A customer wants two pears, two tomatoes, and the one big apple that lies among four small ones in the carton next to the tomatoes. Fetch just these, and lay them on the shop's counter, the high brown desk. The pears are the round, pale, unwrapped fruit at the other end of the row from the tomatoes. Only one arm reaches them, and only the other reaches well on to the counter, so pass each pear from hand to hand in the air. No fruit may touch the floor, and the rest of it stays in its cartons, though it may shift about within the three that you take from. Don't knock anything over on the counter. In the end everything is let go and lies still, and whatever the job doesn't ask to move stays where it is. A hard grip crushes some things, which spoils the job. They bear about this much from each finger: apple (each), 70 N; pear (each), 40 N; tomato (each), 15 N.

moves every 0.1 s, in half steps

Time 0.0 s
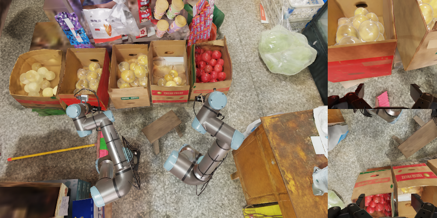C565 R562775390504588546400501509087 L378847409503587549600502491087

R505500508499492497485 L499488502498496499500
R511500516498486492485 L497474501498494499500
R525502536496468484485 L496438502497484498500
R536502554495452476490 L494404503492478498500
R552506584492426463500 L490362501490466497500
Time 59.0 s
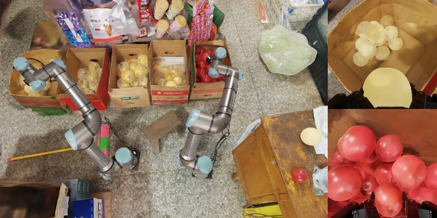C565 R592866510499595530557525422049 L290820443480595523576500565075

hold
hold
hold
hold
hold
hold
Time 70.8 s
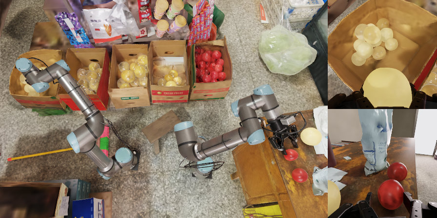C565 R649750313546543422414500449063 L298814441478593528578500563074

R486456638500470500500 L649412479528522516490
R488456665498458499500 L657420498530526516490
R481462693498444499500 L654442542532530512490
R473466714497436498500 L649460581533532508490
R460476725498430499500 L652476627534538501490
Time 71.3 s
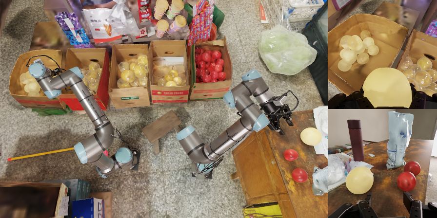C565 R647744338562542434428500431063 L320803444476586545586497551074

R448484729499426502500 L655486662534542497490
R439500729503422506525 L661492676534544494490
R435512729505418512525 L668494680532544493490
R435524724506414517525 L674494673531544491490
R437530721505412519525 L681494665531546491490
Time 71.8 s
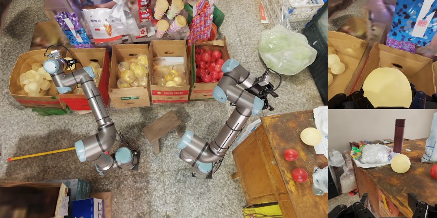C565 R639744372581546465461499408082 L344802470491577563595487529074

R433530720503406518512 L690496654529546490490
R428530724503402515500 L697496646528546488490
R417534718500402516500 L705496633528546488490
R409540713498402515500 L712496621528548488490
R402562702491408523500 L720496607526548487490
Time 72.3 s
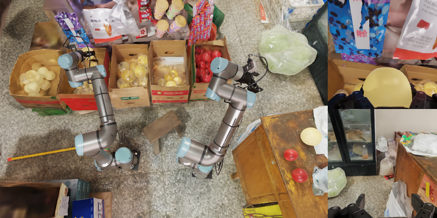C565 R629749402584554503505498400088 L371801490509567573598480506074

R397582690485414529500 L725494596527550486490
R390608674478420538500 L731494581525550485490
R385630664474426545500 L735494567525550485490
R374644651469430552500 L739494551525550485490
R365650638468432558500 L742494538525550485490
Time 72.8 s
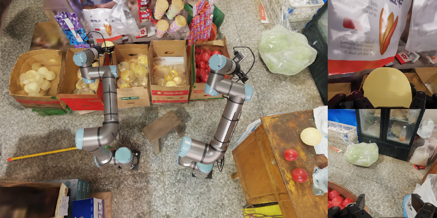C565 R612767432562572531550494414088 L409800504536554576593474475074

R353646622469436561500 L742494522524552484490
R347638609471438562500 L743494509523552485490
R333630599471438564500 L749496491524554484490
R319624590474438568500 L755496477522556483490
R305614582475438574500 L752496458522556483490
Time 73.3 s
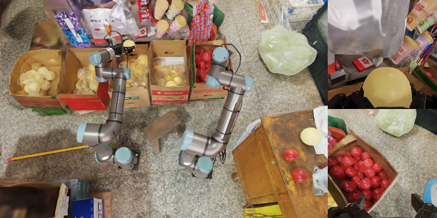C565 R591786447528590533574502433088 L442799505558542570582472450074

R293602575477438579500 L748498446522558483490
R281584568480438586500 L739500430522558483490
R272566563484440590500 L733500417519558483490
R266538562487444597500 L722502403519556483490
R263516562491446602500 L715504392519556483490
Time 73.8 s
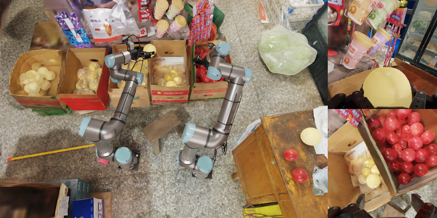C565 R555800459471593522585536461088 L482798494582528551557472423074

R274486564495454606500 L689504393516550484490
R288464568497462607500 L664506395515546486490
R318446569501472600500 L625506414511536490490
R346436572502480594500 L595506430508528491490
R385440565502488575500 L560504454505518496490
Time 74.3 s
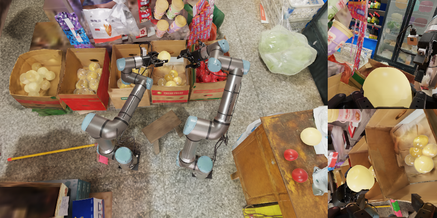C565 R524796469424564511561576475088 L505799480592519533537475411074

R416448555502494559500 L535504472502512497490
R450464538503496539500 L518502485501506498490
R470478524501498522500 L509502493
R484488511500500512500 L504502498
R491496507
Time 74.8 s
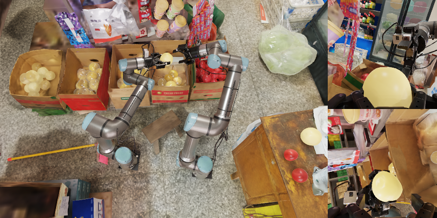C565 R516790474413548510545587477088 L509799478594518530534476409074

R496498502
hold
hold
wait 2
R495506501
R487512502
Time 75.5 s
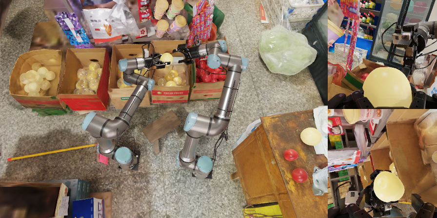C565 R516790475412547510544587477088 L509799478594518530533476409074

R470524503
R452532502
R436538502
R427542501
R427540501
